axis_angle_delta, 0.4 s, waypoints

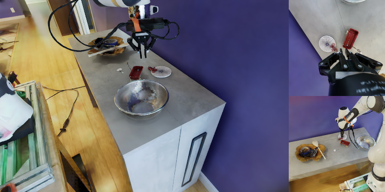R 552 74 105, 2 0 -100, -89 45 -1, 17. Camera 199 -530 439, 38 67 -64, 84 -53 -6

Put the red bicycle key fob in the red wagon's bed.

position: 5.1 -1.2 -4.5; rotation: -0.01 0.05 1.00 22.8; gripper: 5.0
